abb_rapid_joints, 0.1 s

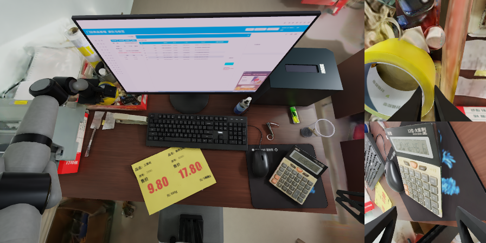R joints -34 98 -76 -77 104 36 -58, 186 -479 92, 43 58 -69, -42 -55 -72, 70. L joints -44 36 -25 -39 -39 -18 -69, 531 435 67, 5 0 -100, -100 1 -5, 13. Camera 280 48 650, 27 4 -96, 4 -100 -3
T_ROB_R: MoveAbsJ [-33.9,98.1,-75.8,-76.6,104.2,36.5,-57.7], vmax, fine, tool0;
T_ROB_R: g_MoveTo 69.6;
T_ROB_L: MoveAbsJ [-44.5,35.7,-24.7,-39.4,-38.7,-17.9,-69.3], vmax, fine, tool0;
T_ROB_L: g_MoveTo 12.9;

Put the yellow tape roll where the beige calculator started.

T_ROB_R: g_MoveTo 70.1;
T_ROB_L: MoveAbsJ [-45.9,37.0,-28.3,-40.2,-35.1,-16.5,-68.8], vmax, fine, tool0;
T_ROB_L: g_MoveTo 0.0;
